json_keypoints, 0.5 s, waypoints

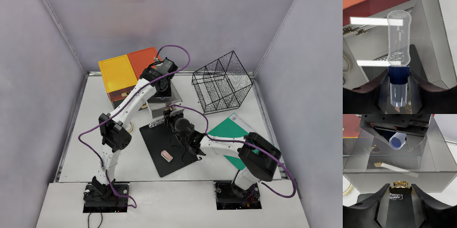R 330 11 204, 93 36 -10, 36 -93 0, 35. L 415 41 221, 55 0 -83, 3 -100 2, 27. Camera -162 9 970, 53 -1 -85, -2 -100 0
{"right": {"points": [218.6, -31.5, 214.9, 320.3, 37.0, 203.6, 340.0, -14.3, 203.5]}, "left": {"points": [348.4, 40.9, 320.7, 415.7, 17.5, 221.3, 414.1, 64.2, 220.3]}}

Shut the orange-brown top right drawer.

{"right": {"points": [218.7, -31.5, 215.0, 326.6, 20.7, 203.6, 333.8, 2.0, 203.5]}, "left": {"points": [341.8, 45.6, 288.5, 417.6, 28.4, 196.6, 417.1, 48.3, 194.6]}}
